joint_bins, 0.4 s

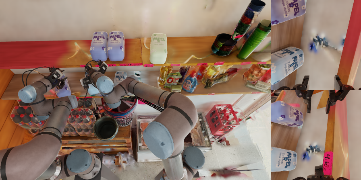R joints 133 -69 97 -180 -97 102, 505 295 365, 73 51 -46, 45 14 88, 0. L joints 104 -99 132 -181 -111 89, 503 464 339, 85 -17 -50, 52 16 84, 46. Camera -160 0 1096, 57 0 -82, -2 -100 -1

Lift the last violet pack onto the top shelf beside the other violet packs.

130 138 123 122 127 129 0 135 137 131 116 124 133 132
